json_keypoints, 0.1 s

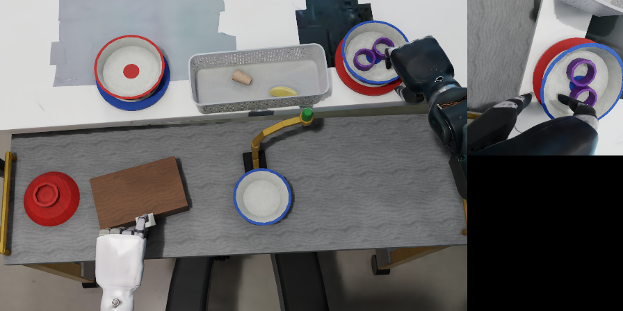R 588 -282 47, 19 7 -98, 93 32 20, 33, tips -3 89 169, -4 146 178, -13 98 123, -34 102 116, -48 104 110. L 342 173 -33, 63 -15 -76, 75 -16 65, 44, tips 2 115 134, 1 184 138, 10 127 91, 27 127 89, 49 130 87. Camera 172 20 1004, 28 -1 -96, -4 -100 0
{"right": {"points": [565.5, -290.0, 164.9, 563.2, -290.6, 42.0, 612.7, -273.5, 52.6], "thumb": [-3.1, 89.2, 169.2], "index": [-3.8, 145.7, 177.8], "middle": [-13.3, 97.9, 123.1], "ring": [-33.6, 101.5, 116.1], "little": [-48.0, 103.6, 109.9]}, "left": {"points": [266.2, 191.5, 58.4, 365.3, 168.0, -12.6, 317.9, 178.1, -53.7], "thumb": [2.1, 115.4, 134.1], "index": [1.0, 184.0, 137.5], "middle": [9.7, 127.0, 90.7], "ring": [27.3, 127.2, 89.3], "little": [48.8, 130.0, 87.0]}}

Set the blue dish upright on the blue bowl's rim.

{"right": {"points": [566.8, -288.5, 159.0, 564.4, -288.4, 36.3, 612.1, -271.5, 46.2], "thumb": [-3.1, 88.5, 169.4], "index": [-3.8, 146.2, 177.8]}, "left": {"points": [297.6, 205.7, 91.7, 398.8, 178.7, 25.1, 353.9, 190.2, -17.8], "thumb": [2.1, 115.7, 134.0], "index": [1.0, 183.8, 137.5]}}
